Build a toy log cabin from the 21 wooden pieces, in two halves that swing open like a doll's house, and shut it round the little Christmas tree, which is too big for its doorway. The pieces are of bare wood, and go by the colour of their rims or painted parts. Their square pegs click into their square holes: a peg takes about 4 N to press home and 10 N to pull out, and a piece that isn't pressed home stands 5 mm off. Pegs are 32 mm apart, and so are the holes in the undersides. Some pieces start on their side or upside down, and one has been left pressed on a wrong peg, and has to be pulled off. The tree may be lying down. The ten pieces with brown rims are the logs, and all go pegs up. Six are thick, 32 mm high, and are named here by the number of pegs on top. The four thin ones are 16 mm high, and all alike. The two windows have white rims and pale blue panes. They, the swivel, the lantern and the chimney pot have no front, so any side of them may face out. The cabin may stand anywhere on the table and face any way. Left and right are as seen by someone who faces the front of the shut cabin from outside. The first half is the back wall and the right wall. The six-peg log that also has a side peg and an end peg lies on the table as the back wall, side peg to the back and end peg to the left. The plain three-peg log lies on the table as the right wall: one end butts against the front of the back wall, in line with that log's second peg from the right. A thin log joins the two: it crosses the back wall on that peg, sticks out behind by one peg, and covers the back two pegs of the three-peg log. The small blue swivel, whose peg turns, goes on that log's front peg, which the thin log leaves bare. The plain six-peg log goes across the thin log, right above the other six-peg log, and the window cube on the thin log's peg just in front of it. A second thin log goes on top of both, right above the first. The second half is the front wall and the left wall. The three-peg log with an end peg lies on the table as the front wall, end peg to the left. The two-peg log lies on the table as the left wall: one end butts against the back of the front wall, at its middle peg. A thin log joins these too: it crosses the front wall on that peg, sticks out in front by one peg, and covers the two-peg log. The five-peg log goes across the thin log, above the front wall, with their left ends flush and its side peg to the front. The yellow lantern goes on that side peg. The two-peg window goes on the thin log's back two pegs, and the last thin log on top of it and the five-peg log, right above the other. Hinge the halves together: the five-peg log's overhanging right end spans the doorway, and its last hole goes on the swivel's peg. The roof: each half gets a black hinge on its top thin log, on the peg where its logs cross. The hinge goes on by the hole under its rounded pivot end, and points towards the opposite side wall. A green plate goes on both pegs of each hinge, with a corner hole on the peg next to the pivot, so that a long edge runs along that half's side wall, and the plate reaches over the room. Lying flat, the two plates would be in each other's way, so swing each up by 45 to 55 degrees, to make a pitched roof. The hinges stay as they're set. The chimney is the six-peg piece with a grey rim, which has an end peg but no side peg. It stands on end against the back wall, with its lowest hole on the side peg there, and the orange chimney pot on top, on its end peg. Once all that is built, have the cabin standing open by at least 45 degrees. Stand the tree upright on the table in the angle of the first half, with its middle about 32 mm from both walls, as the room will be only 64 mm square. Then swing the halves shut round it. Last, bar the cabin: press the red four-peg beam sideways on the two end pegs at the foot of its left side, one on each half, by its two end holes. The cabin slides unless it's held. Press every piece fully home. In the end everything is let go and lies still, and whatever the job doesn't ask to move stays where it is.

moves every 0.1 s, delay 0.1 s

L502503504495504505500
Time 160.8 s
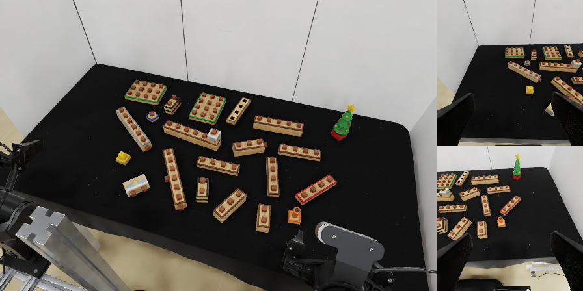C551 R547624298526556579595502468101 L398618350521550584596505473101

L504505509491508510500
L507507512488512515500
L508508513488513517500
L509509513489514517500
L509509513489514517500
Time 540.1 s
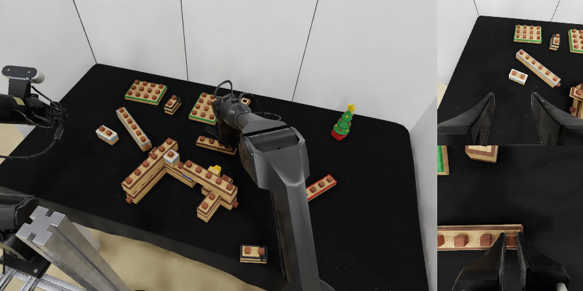C551 R509681398508596525595501468016 L401632382509574567599502485048

R500501499499500500514
R501501499499500500507
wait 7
R498490498
R498479496
R497462491499498500500
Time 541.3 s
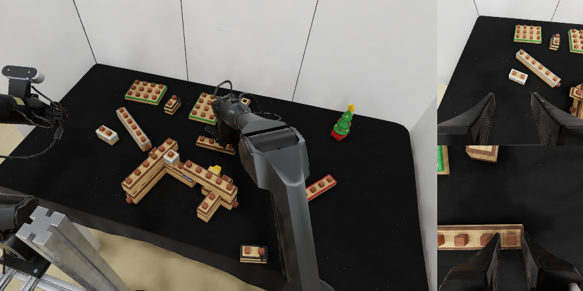C551 R509681397508597524595500468026 L401632382509574567599502485048

R495447488500495501500
R494456488498488503500
R494472489496483504500
R496491491495479505500
R499499493495478505500
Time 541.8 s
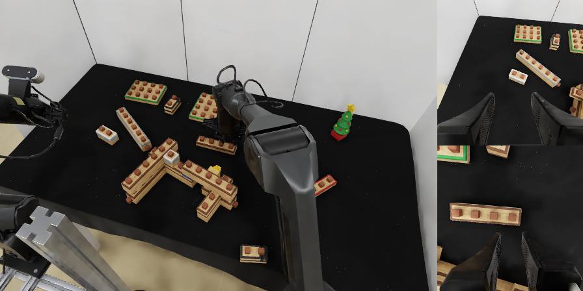C551 R507669392500598518599503487027 L401632382509574567599502485048

R500501495497478506500
R499503495497478507500
R498504496498477507506
R498504496499477508506
R498505496500477508507
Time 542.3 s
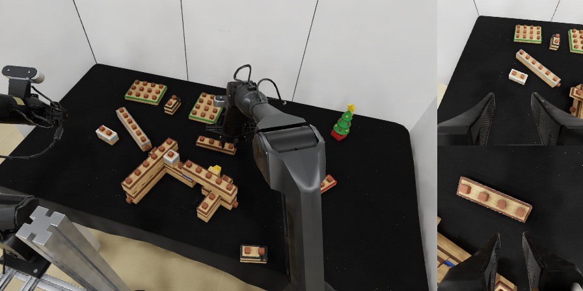C551 R506671390484598512597513518033 L401632382509574567599502485048

R498505497501478509505
R498504498503478509507
R497503499504478509505
R497502500505479509507
R498501501506479510505
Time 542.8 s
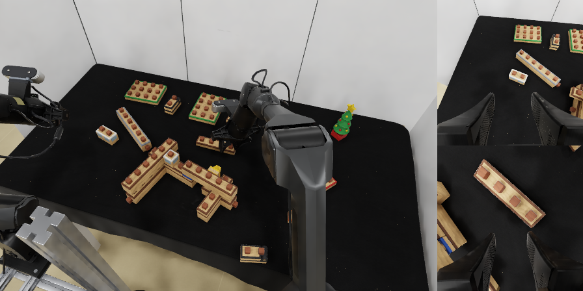C551 R505673389470595508587524544042 L401632382509574567599502485048

R498500502508480510507
R499500502509480510505
R499499503510481510500
R499498505512481509500
R500496506513482509500
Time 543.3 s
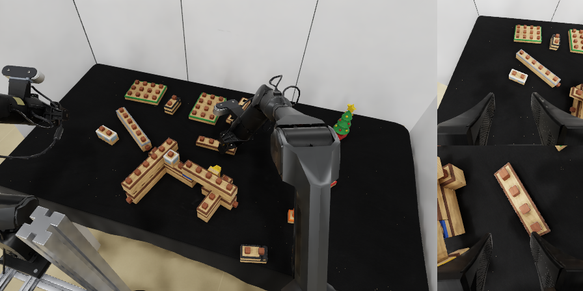C551 R505673390454589508567528569049 L401632382509574567599502485048

R500495506514482509500
R501495508515484509500
R502495508516484509500
R503494508517485508500
R504494509518486507500
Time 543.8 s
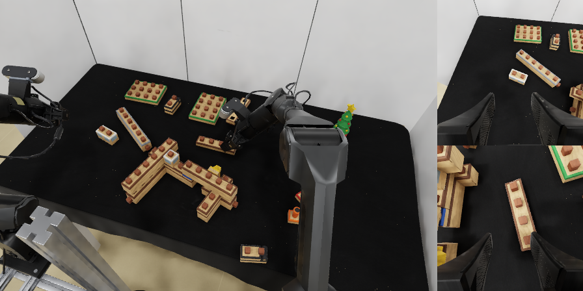C551 R506671393440579515544517588049 L401632382509574567599502485048

R503495510519487507500
R502497512520488506500
R497501510514492504500
R495504508508496502500
R494505506503500501500
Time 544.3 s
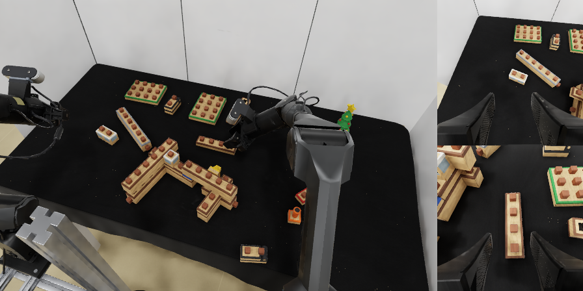C551 R506672396433571520531503595049 L401632382509574567599502485048

R494504506
R493503507
R492502507
R492502507503500500500
R495499507503500500500
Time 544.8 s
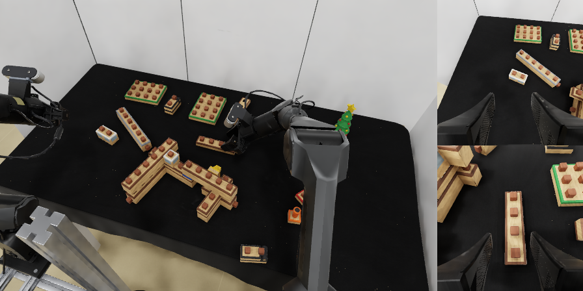C551 R504676396432571519531504595049 L401632382509574567599502485048

R497497506503500500500
R498495506503501500500
R498495506
R498495506
R498495505
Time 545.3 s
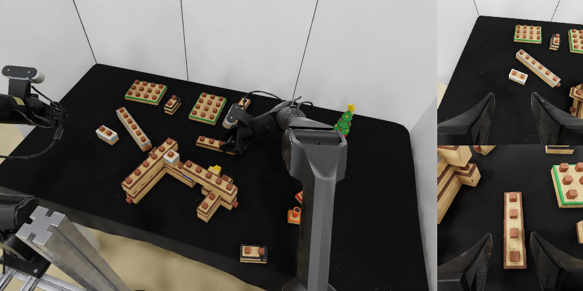C551 R503676397432571520531503595049 L401632382509574567599502485048

R499495504
R499496503
R500497502
R500497501
R500497501
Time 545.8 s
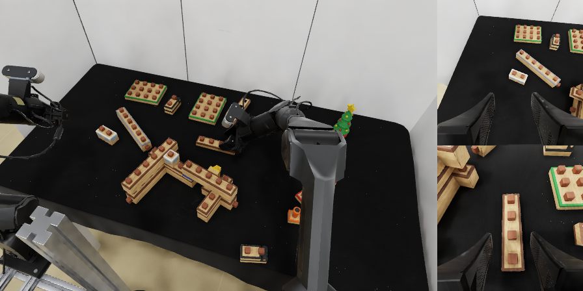C551 R503676397432570521532502595049 L401632382509574567599502485048

R500497501
R500498500
hold
hold
hold
hold
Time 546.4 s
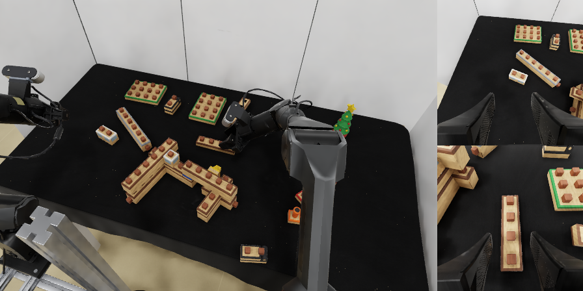C551 R503675398432570522532501595049 L401632382509574567599502485048

hold
R494506502
R490511504
R487514505
R489515504
R492514503
R494512503
R494512502
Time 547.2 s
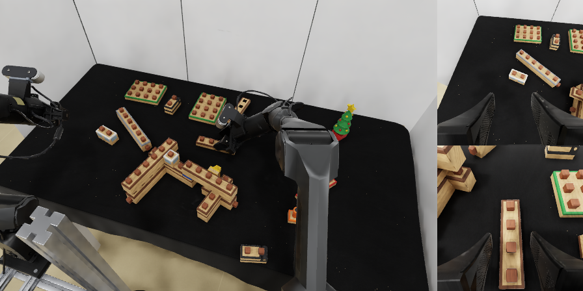C551 R498678399432570522531500595049 L401632382509574567599502485048

R494512502
R495511502
R495510502
R496510502
R497509501
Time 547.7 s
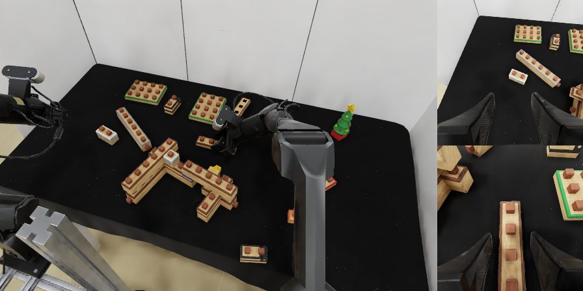C551 R496681400432570522531500595049 L401632382509574567599502485048

R499507500
R500506500499501500460
R500506500499500500460
R500506500499500500465
R500506499499500499470
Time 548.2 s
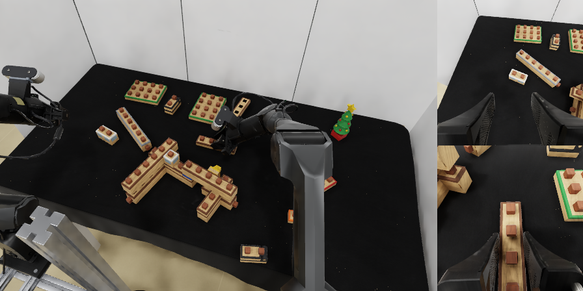C551 R496681400432570523532500595030 L401632382509574567599502485048

R500505499498500499470
R500505499498500500470
R500505499
R500505497
R500504497
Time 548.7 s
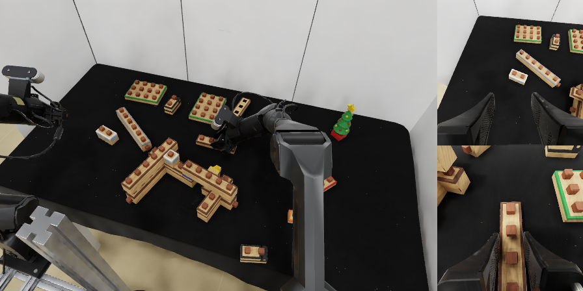C551 R496681401432570523532500595030 L401632382509574567599502485048

R500504497
R501504497
R501504497
R500503497
R500503498
R500503498
R500503498
R500503498
R500503498
R500502498
R500502498
R500491499 L502502506495496496500
R500480499 L504504512490491492500
R496467498500501499490 L504505514488488491500
R491454498 L505508513487488491500
R488446500502502500490 L504509510488490493500
